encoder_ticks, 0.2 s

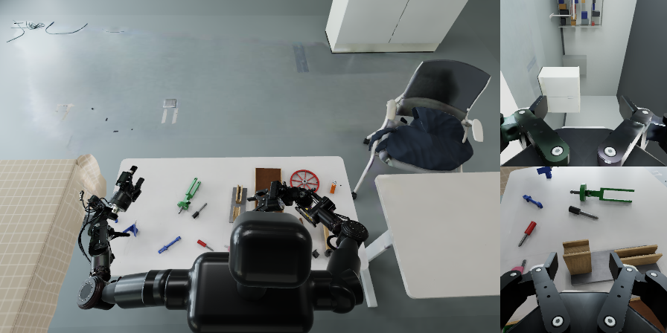R joints 51 -16 27 61 -135 11 44, 394 11 124, 10 84 -53, 98 -16 -8, 67. L joints 0 47 -88 -66 33 -37 -15, 465 455 281, 95 -30 0, 0 0 100, 88. Camera -134 13 1267, 54 -1 -84, 1 -100 2
2628,1863,2351,2736,514,2170,2551,67,2048,2580,1045,1293,2428,1625,1879,88

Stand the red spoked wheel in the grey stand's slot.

2702,1882,2239,2720,522,2161,2532,66,2048,2581,1045,1293,2428,1624,1879,88
